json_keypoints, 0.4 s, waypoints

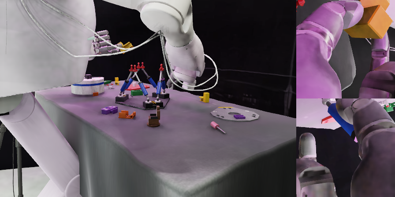R 523 -73 83, 9 61 -79, -94 -22 -27, 37, tips -53 -74 197, -49 -118 196, -27 -78 95, -8 -80 90, 11 -87 79. L 321 13 239, 67 -74 7, -70 -60 39, 17, tips -47 83 191, -47 110 192, -30 81 94, -8 84 90, 10 90 79. Camera -225 -891 267, 58 78 -22, 80 -60 0
{"right": {"points": [512.7, -145.9, 178.0, 549.6, -67.1, 90.6, 496.3, -79.4, 75.5], "thumb": [-52.6, -73.8, 197.2], "index": [-49.1, -118.1, 196.2], "middle": [-26.8, -78.5, 95.3], "ring": [-7.6, -80.5, 89.6], "little": [11.1, -87.3, 79.4]}, "left": {"points": [240.3, 101.0, 230.6, 308.2, 1.6, 246.5, 333.9, 23.7, 232.0], "thumb": [-47.0, 82.6, 190.7], "index": [-47.3, 109.8, 192.0], "middle": [-29.5, 81.2, 93.8], "ring": [-7.7, 83.8, 90.0], "little": [9.9, 89.6, 79.0]}}

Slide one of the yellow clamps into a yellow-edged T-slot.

{"right": {"points": [516.8, -138.5, 139.3, 547.8, -63.1, 46.2, 488.7, -72.1, 38.7], "thumb": [-52.5, -73.9, 197.2], "index": [-48.8, -117.1, 195.9]}, "left": {"points": [239.7, 100.0, 230.2, 314.3, 6.4, 243.2, 328.2, 18.5, 235.4], "thumb": [-47.1, 82.3, 190.8], "index": [-47.5, 110.2, 192.1]}}
